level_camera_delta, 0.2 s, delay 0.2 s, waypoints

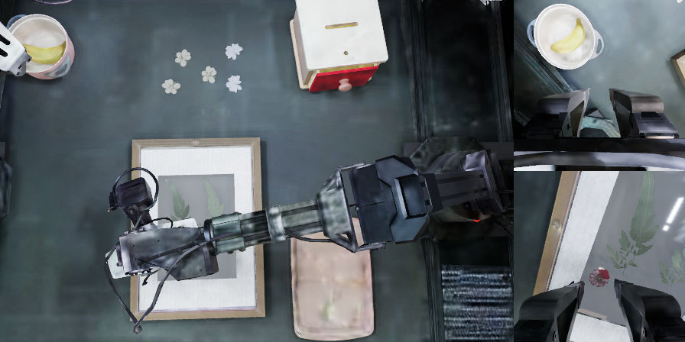R -129 767 -30, 0 100 -1, 93 0 37, 31. L -360 643 263, 1 100 1, 82 0 -57, 24. Camera 810, 4 99 14, 100 -4 0

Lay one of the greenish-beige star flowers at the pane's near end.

R505483528500499500501 L500500501500500500499
